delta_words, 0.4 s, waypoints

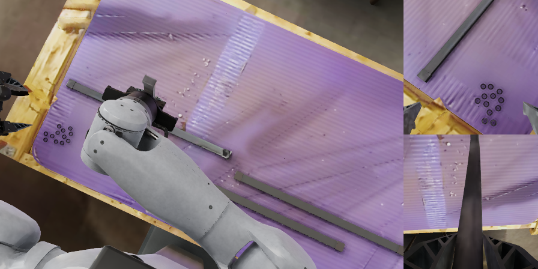R -103 923 252, 10 86 51, -90 -13 41, 20. L -409 1068 263, 48 87 9, 19 0 -98, 83. Camera 1247, 0 98 19, 100 0 0

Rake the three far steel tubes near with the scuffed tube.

R left 4 up 1 near 8 tipnear 2 tipleft 1 close 20 L right 0
